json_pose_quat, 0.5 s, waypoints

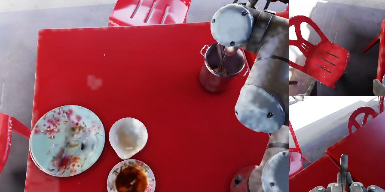R 405 -487 280, 44 -64 -64, -82 -57 0, 10. L 373 439 430, 47 -1 -88, 0 -100 1, 87. Camera 1 -5 875, 42 -19 -89, -35 -93 4
{"right": {"position": [0.405, -0.487, 0.280], "rotation": [0.199, 0.801, -0.420, 0.376], "gripper": 0.010}, "left": {"position": [0.373, 0.439, 0.430], "rotation": [0.003, 0.970, 0.000, 0.242], "gripper": 0.087}}

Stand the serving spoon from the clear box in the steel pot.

{"right": {"position": [0.390, -0.468, 0.203], "rotation": [0.219, 0.782, -0.409, 0.417], "gripper": 0.000}, "left": {"gripper": 0.088}}
